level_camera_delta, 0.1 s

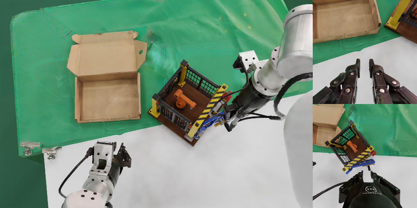R 237 793 230, -8 99 -8, 97 9 24, 33. L -124 864 152, 6 82 57, 99 0 -11, 17. Camera 988, 0 94 33, 100 0 0

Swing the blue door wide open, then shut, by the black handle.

R509526493505489497501 L500500500500500500499
